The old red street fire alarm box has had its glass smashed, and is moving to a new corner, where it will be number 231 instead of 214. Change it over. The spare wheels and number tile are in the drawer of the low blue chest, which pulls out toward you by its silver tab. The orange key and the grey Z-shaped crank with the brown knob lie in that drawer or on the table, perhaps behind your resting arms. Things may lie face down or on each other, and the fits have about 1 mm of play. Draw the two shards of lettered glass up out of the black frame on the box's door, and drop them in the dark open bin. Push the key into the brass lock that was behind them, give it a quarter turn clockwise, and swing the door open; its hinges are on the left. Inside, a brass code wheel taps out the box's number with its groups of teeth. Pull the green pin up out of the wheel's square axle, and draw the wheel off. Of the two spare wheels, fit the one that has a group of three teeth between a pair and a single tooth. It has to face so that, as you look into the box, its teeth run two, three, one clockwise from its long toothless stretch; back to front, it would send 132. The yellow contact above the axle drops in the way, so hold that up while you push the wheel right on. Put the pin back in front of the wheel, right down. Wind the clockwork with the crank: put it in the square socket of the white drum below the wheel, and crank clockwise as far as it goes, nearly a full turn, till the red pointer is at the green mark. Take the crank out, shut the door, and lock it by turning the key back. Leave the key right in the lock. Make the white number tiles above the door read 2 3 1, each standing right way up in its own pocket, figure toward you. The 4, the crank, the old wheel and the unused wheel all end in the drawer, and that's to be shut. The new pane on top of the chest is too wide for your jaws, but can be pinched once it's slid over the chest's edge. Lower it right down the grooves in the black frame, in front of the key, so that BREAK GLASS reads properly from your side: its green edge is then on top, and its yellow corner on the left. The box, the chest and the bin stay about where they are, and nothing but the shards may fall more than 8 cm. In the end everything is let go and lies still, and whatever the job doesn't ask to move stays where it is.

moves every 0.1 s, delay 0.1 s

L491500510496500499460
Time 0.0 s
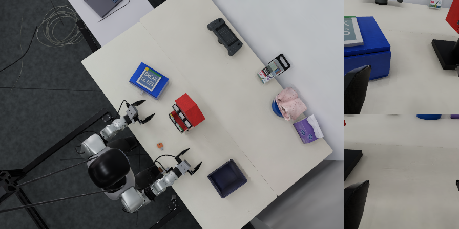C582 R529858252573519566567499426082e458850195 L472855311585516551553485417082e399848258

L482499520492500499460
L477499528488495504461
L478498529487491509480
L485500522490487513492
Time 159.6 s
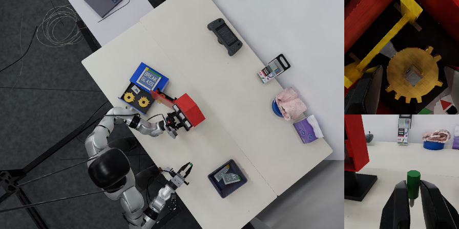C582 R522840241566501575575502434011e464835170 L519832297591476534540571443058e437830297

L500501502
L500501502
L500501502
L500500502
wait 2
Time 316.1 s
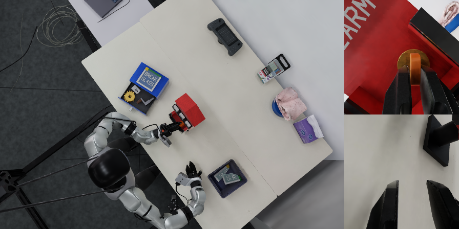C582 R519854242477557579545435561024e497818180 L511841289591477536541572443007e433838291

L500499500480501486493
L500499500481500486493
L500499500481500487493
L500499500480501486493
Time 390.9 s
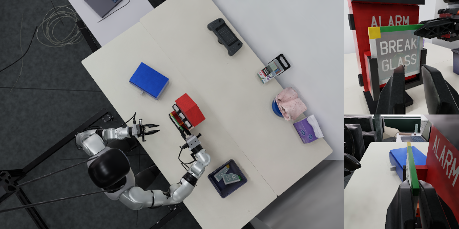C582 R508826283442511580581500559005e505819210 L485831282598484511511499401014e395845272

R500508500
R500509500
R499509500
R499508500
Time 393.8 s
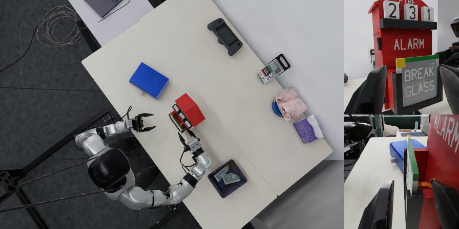C582 R511832279444513582582501557033e504821207 L479827290591461510513503401049e395845271

R498488492511512489500 L500500502
R494484494513512488500
R490483493514512488500
R487483492515512488500
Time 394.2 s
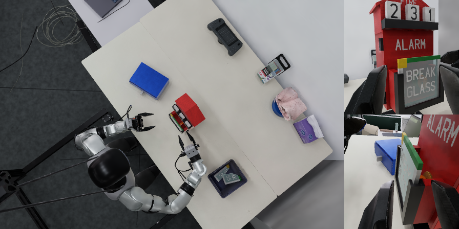C582 R511831276458510590589488543033e502823197 L479827291591461510513503401049e395845271

R483482490515512487500
R481481489515512487500
R480480489514511487500
R482480490512509488500
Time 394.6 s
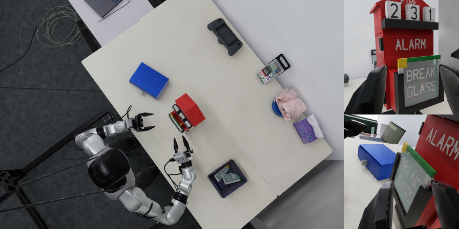C582 R505828271476500597592469523033e497823185 L479827291591461511513503401049e395845271

R485483491510508490500
R489486492508506492500
R491489492506504494500
R493490493505502495500
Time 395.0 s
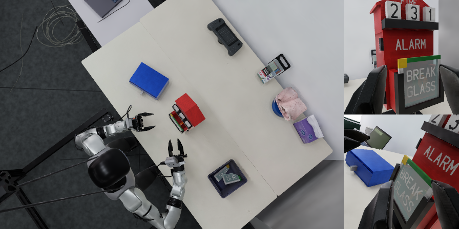C582 R501824268484493599591459512033e494822179 L479827291591461511513503401049e395845271

R494492494504502496500
R494492494504502496500
R494493494503502496500
R494494494503502496500
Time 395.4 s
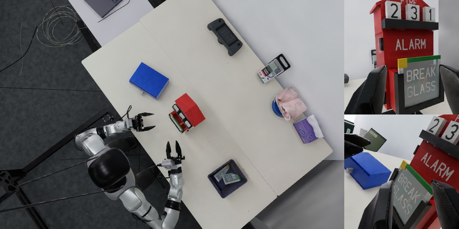C582 R499822266487490599589456507033e493821177 L479827291591461511513503401049e395845271

R496496496502501497500
R498497498
R500498499
R500498499
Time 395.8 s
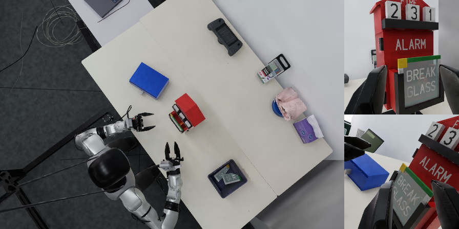C582 R498822265488489599589454506033e492821176 L479827291591461511513503401049e395845271

R500498499
hold
hold
hold
hold
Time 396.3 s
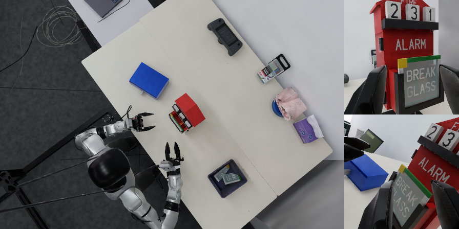C582 R498821265488489599588453505033e492821176 L479827291591461510513503401049e395845271

hold
hold
hold
hold
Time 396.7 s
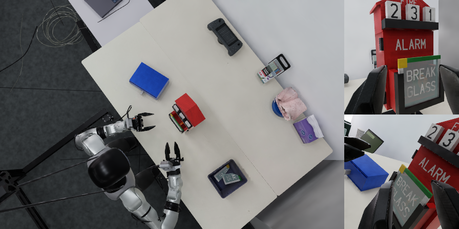C582 R498821265488489599588453506033e492821176 L479827291591461510513503401049e395845271

hold
hold
hold
hold
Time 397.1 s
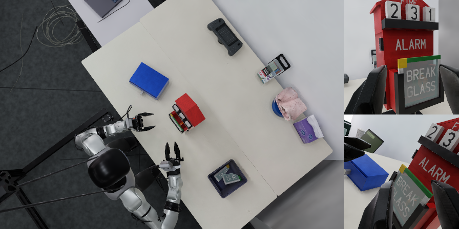C582 R498821265488489599588453506033e492821176 L479827291591461510513503401049e395845271

hold
hold
hold
hold
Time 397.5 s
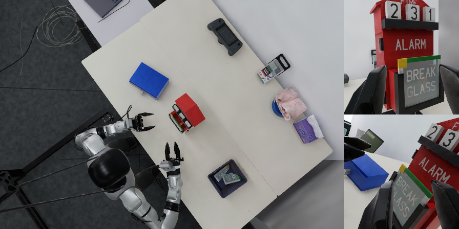C582 R498821265488489599588453506033e492821176 L479827291591461510513503401049e395845271

done
